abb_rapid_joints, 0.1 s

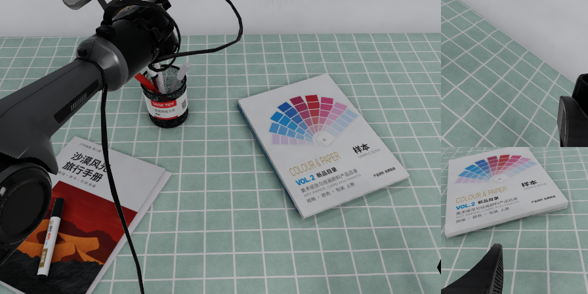R joints 5 1 1 9 21 -2, 161 -290 133, 92 11 -37, 8 -99 -10, 100. L joints -28 117 -106 62 48 -98, 568 182 207, 81 33 -48, 51 -81 30, 16. Camera 17 39 569, 61 -2 -79, -4 -100 0
T_ROB_R: MoveAbsJ [5.2,0.7,1.3,9.2,20.6,-2.0], vmax, fine, tool0;
T_ROB_R: g_MoveTo 99.8;
T_ROB_L: MoveAbsJ [-28.0,116.8,-106.3,62.4,48.0,-98.0], vmax, fine, tool0;
T_ROB_L: g_MoveTo 15.9;

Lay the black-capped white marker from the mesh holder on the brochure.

T_ROB_L: MoveAbsJ [-28.3,115.5,-106.0,62.2,47.3,-97.6], vmax, fine, tool0;
T_ROB_L: g_MoveTo 0.0;
